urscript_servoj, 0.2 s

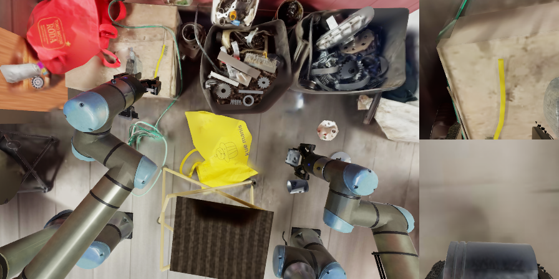R joints 85 -87 127 -129 -82 -91, 433 -337 79, 0 15 -99, -100 6 1, 70. L joints 60 -71 94 -140 -81 -17, 695 264 225, 46 -8 -89, 18 98 1, 60. Camera 560 18 864, -10 3 -99, 8 -100 -3
servoj([1.4774, -1.5225, 2.2111, -2.2563, -1.4260, -1.5871]) # right
rq_move(51) # right
servoj([1.0393, -1.2405, 1.6443, -2.4417, -1.4135, -0.3047]) # left
rq_move(80) # left

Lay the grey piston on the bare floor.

servoj([1.4888, -1.5539, 2.2847, -2.3064, -1.4299, -1.6412]) # right
rq_move(168) # right
